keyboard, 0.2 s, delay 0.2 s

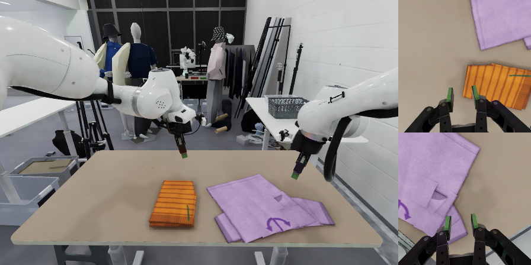R 377 456 635, -14 99 8, 59 2 81, 37. L -68 401 711, 17 97 15, 20 12 -97, 36. Camera 563, 0 40 92, 100 1 0

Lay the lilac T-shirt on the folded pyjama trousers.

R> a20 f3 w22 i1 q13 x1 L> d22 f14 s7 q2 x1
